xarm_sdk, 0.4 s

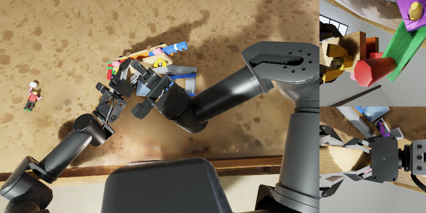R 510 29 219, 82 43 -38, 11 53 84, 68. L 531 51 200, 75 -60 26, 12 53 84, 56. Camera 146 -2 848, 30 -4 -95, -11 -99 0
right.set_servo_cartesian([510.0, 29.1, 218.9, 114.5, 22.5, 127.7])
right.set_gripper_position(544)
left.set_servo_cartesian([530.6, 51.1, 199.5, 72.6, 28.1, 43.0])
left.set_gripper_position(446)

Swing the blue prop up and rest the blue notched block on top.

right.set_servo_cartesian([472.1, 5.7, 233.6, 115.8, 23.3, 128.1])
right.set_gripper_position(270)
left.set_servo_cartesian([530.4, 51.0, 199.3, 72.6, 28.0, 43.0])
left.set_gripper_position(331)
